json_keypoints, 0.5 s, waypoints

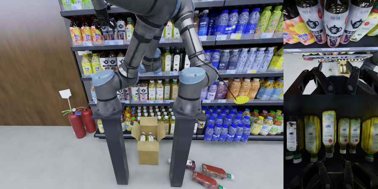R 662 -79 133, 99 -2 -12, 2 100 -1, 58. L 376 287 310, 49 -1 -87, -1 -100 0, 88. Camera -561 -11 256, 90 6 -43, 5 -100 -4
{"right": {"points": [543.0, -75.5, 146.8, 661.2, -117.6, 133.0, 663.1, -39.4, 132.3]}, "left": {"points": [316.7, 288.0, 414.5, 375.2, 233.4, 310.1, 376.6, 341.0, 310.1]}}

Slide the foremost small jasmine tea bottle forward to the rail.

{"right": {"points": [602.9, -88.1, 132.2, 718.0, -135.5, 111.4, 723.6, -57.6, 111.1]}}
